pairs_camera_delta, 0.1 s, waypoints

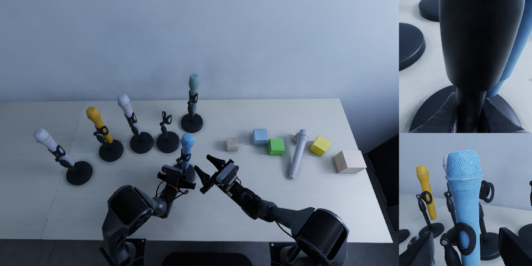R 13 108 790, -73 -59 35, 67 -53 51, 61. L -75 162 962, 29 -50 82, 95 26 -18, 16. Camera 967, -3 -48 -87

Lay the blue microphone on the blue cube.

R: position x=-4 y=-2 z=-3 rotation rx=+0.8 ry=-0.7 rz=-0.1 grip=+1 | L: position x=-4 y=+8 z=+5 rotation rx=-1.3 ry=-0.3 rz=+0.2 grip=-16
